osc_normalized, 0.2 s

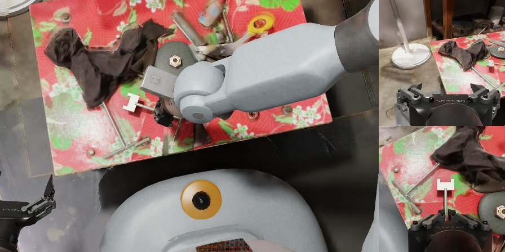R 405 58 41, 16 30 -94, 87 -50 -1, 7. L 306 336 133, 80 -19 -57, -25 -97 -3, 102. Camera 147 35 1113, 19 -4 -98, -20 -98 0

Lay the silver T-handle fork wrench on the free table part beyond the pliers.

[-0.024, -0.247, 0.210, -0.007, 0.011, -0.195, 1.00, 0.000, 0.000, 0.000, 0.000, 0.000, 0.000, -1.00]
